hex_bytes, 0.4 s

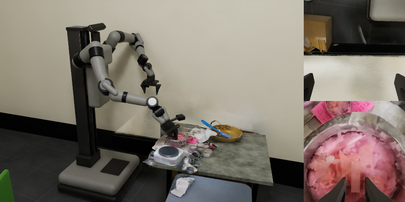R 136 789 1543, 47 87 18, 36 0 -93, 21. L -8 677 2029, -1 100 1, -95 -1 33, 89. Camera 844, 0 34 94, 100 0 0

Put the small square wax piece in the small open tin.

9FA7257567B0807879C39800800800800800800025
